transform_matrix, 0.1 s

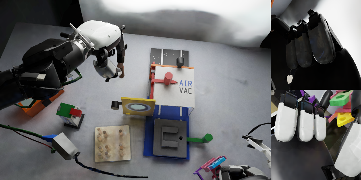R 257 -206 72, 1 -1 -100, 67 -74 1, 33, tips 46 100 68, 50 41 73, 28 75 5, 41 72 -10, 52 72 -28. L 452 125 202, -2 -76 -65, 100 -3 1, 15, tips 36 -91 71, 37 -50 73, 22 -73 10, 36 -72 -4, 50 -71 -18. Camera 163 20 731, 40 9 -91, 21 -98 0
right matrix: 0.740 0.673 0.008 0.257 0.673 -0.740 -0.007 -0.206 0.001 0.011 -1.000 0.072; gripper: 0.033; thumb: 0.046 0.100 0.068; index: 0.050 0.041 0.073; middle: 0.028 0.075 0.005; ring: 0.041 0.072 -0.010; little: 0.052 0.072 -0.028
left matrix: 0.029 0.999 -0.022 0.452 0.648 -0.035 -0.761 0.125 -0.761 0.008 -0.648 0.202; gripper: 0.015; thumb: 0.036 -0.091 0.071; index: 0.037 -0.050 0.073; middle: 0.022 -0.073 0.010; ring: 0.036 -0.072 -0.004; little: 0.050 -0.071 -0.018

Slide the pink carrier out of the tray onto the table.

right matrix: 0.727 0.686 -0.029 0.246 0.685 -0.728 -0.022 -0.212 -0.036 -0.004 -0.999 0.041; gripper: 0.000
left matrix: 0.029 0.999 -0.022 0.451 0.649 -0.036 -0.760 0.125 -0.760 0.008 -0.649 0.202; gripper: 0.000
